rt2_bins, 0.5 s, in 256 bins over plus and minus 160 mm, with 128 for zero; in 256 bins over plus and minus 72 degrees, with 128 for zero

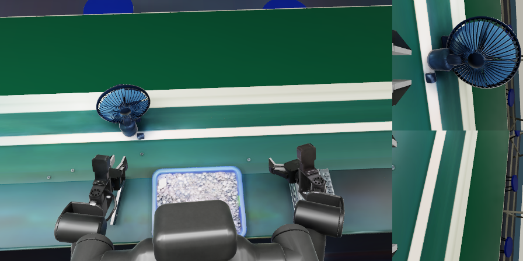R 352 -325 175, 78 21 -60, 25 -97 -1, 107. L 362 251 143, 81 -13 -57, -16 -99 0, 33. Camera 18 -2 1214, 39 -2 -92, -4 -100 1

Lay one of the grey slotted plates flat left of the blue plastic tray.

0 128 128 128 128 128 128 0 46 144 89 133 159 127 178
